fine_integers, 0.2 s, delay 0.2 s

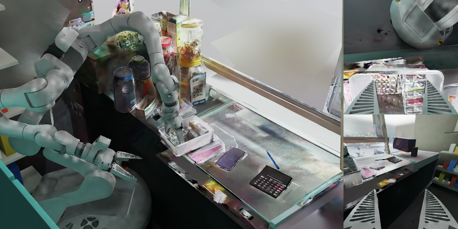R 337 -262 99, 93 1 -37, 1 -100 1, 119. L 472 15 56, 8 17 -98, -65 76 7, 119. Camera 609 -1489 1236, -8 82 -56, 99 10 0
33676,-26205,9901,26034,171,17581,11856,47215,1544,5610,-10325,28157,1944,11875

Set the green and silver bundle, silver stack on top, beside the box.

33676,-26205,9900,26034,171,17581,11855,46955,1647,4567,-10503,27845,941,10174
